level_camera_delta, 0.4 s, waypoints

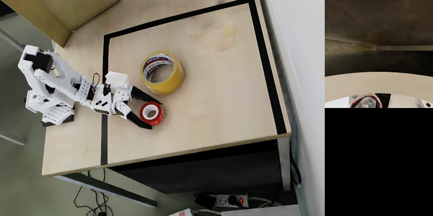R -246 605 290, 91 36 -20, 21 0 98, 51. Camera 631, -32 85 41, 94 35 0

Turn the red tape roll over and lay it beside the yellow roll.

R502511498499500494480
